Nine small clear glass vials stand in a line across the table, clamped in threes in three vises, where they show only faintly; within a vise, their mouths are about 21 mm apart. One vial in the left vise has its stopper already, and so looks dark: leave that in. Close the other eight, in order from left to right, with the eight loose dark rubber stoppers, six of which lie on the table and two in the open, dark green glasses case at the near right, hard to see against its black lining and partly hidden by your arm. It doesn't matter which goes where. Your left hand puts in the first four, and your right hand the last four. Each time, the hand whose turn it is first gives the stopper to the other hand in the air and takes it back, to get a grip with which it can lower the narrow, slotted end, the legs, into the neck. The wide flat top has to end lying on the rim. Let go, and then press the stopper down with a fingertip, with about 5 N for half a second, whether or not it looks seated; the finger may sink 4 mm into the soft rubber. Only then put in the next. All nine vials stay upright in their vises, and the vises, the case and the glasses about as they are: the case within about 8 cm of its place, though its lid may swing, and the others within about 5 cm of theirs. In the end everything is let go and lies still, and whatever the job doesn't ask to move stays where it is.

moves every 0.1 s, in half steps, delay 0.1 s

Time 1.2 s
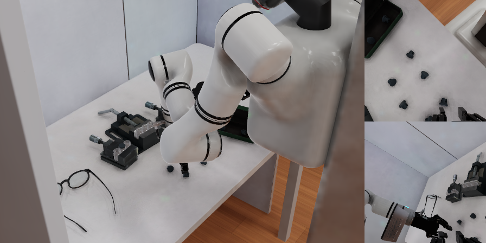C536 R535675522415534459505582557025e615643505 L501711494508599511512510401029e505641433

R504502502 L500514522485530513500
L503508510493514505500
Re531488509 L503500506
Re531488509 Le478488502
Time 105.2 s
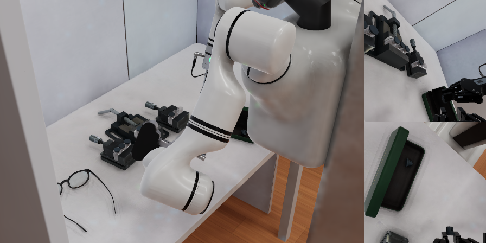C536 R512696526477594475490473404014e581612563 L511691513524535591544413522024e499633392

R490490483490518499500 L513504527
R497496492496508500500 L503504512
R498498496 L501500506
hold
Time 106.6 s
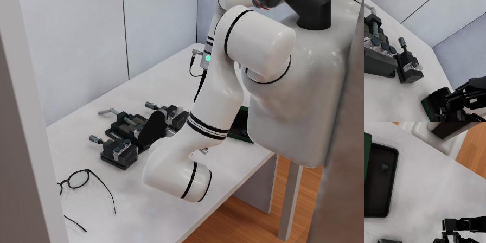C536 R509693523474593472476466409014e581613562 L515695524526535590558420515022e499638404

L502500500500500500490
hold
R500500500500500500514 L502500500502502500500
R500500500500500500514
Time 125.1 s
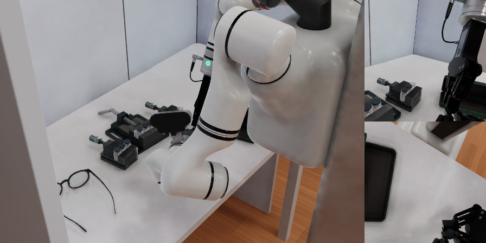C536 R510697522474592472476466409015e581614561 L512701523524534591597486479010e507641406

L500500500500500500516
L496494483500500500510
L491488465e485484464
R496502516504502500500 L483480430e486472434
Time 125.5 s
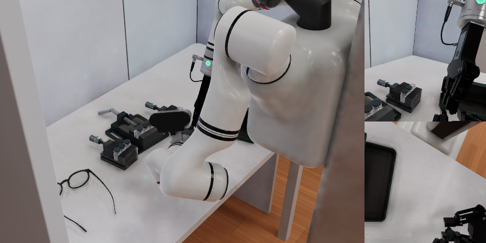C536 R510697522474592472476466409015e581614561 L512699521525534591597487479024e506640404

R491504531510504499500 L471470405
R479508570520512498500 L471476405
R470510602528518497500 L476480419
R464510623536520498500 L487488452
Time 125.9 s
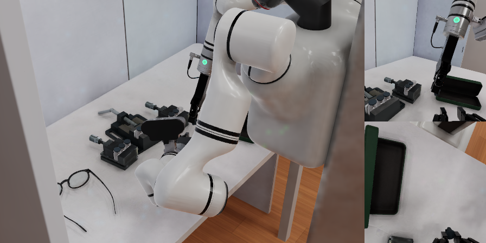C536 R507698531474595483470475408015e579613561 L507693505525534591597487479024e505634391

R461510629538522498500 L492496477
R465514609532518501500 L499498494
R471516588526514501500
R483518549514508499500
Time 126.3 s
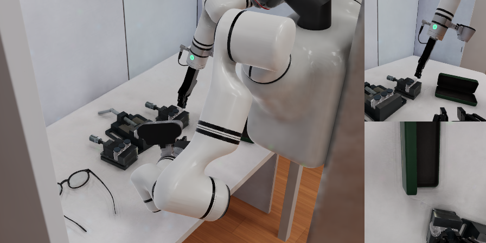C536 R500702556475596510456498410015e572611560 L506692500525534591597487479024e505632387

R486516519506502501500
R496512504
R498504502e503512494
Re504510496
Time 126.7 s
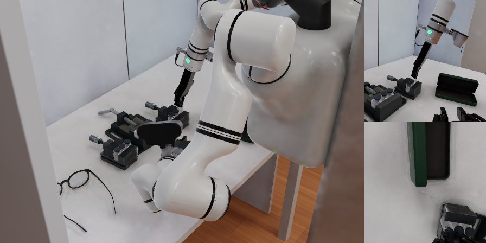C536 R498704560475596515454502411015e570612558 L506692500524534591597487479024e505632387

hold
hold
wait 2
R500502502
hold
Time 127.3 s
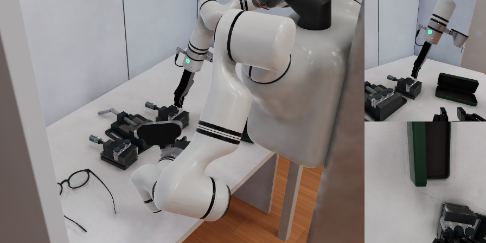C536 R498705561475596515454502411015e570613557 L506692500524535591597486479024e505632387

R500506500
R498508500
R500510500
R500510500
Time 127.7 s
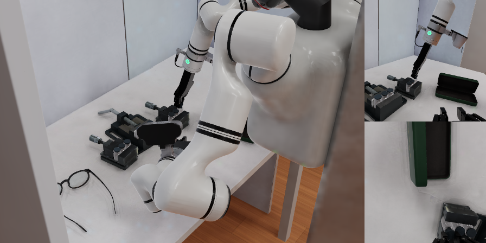C536 R498706561475596515454502411015e570613557 L506692500524535591597486479024e505632387

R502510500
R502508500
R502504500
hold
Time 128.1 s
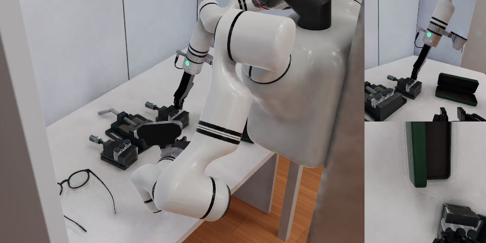C536 R498707561475596515454502411015e570614557 L506692500524535591597486479024e505632387

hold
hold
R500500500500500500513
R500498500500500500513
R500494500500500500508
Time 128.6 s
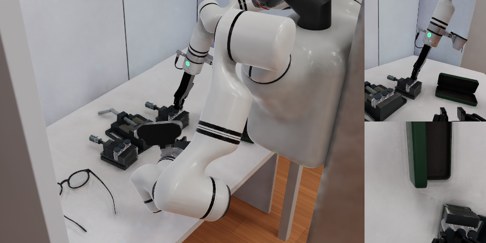C536 R498707561475596515454502411023e570614557 L506692500524535591597486479024e505632387

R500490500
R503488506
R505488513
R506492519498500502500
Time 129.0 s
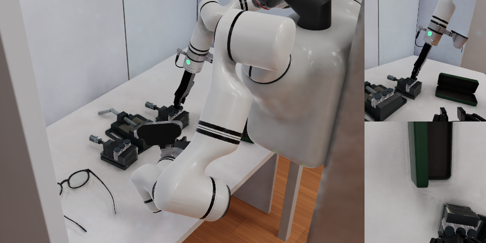C536 R499705561475596515454502411027e571613557 L506692500524535591597486479024e505632387

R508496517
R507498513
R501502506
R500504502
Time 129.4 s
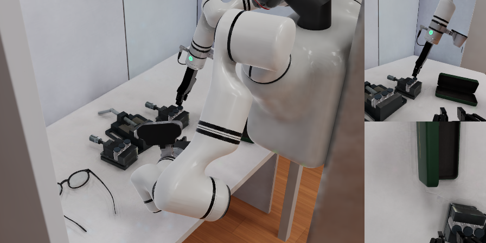C536 R500705564474596515454501411027e573613559 L506692500524535591597486479024e505632387

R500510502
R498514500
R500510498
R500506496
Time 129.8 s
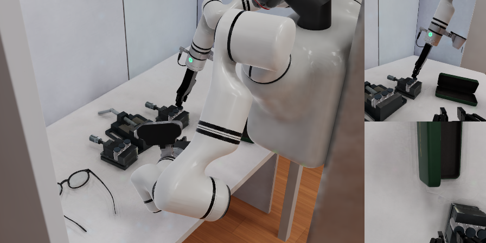C536 R500707565474596514454501411027e573614558 L506692500524535591597486479024e505632387

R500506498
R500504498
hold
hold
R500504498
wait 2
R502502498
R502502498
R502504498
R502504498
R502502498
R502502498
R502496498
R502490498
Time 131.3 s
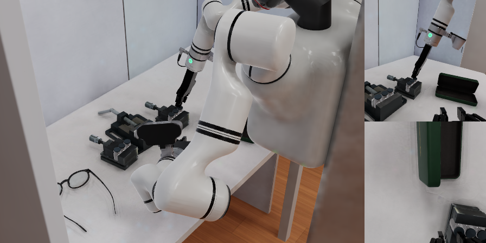C536 R500707565474595514454501411027e573614558 L506692500524535591597486479024e505632387

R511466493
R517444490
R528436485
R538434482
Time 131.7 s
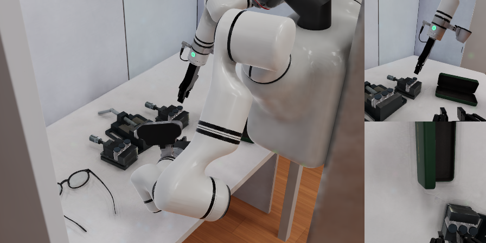C536 R502699562474596514454501411027e575611561 L506692500524535591597486479024e505632387

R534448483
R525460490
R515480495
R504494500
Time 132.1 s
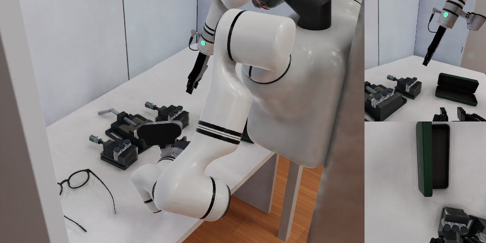C536 R508690558474596514454501411027e579607565 L506692500524535591597486479024e505632387

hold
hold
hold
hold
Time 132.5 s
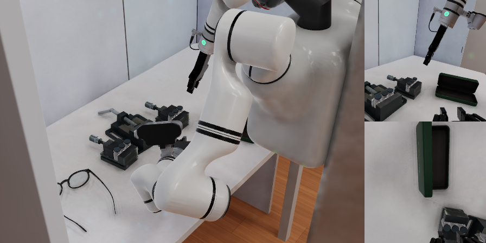C536 R509690558474596514454501411027e580607565 L506692500524535591597486479024e505632387

hold
hold
hold
hold
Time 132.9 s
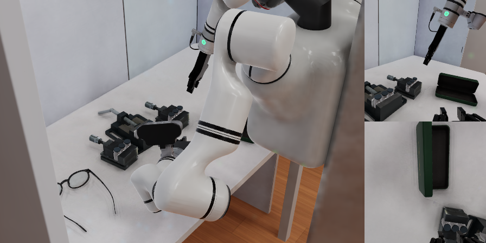C536 R509690559474596514454501411027e580607565 L506692500524535591597486479024e505632387

hold
hold
hold
hold
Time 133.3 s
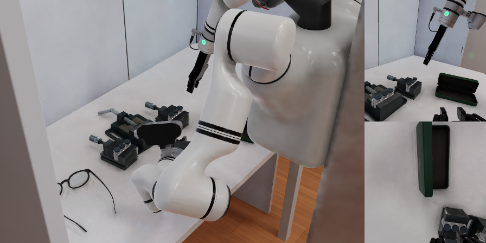C536 R509690559474596514454501411027e580607565 L506692500524535591597486479024e505632387

done
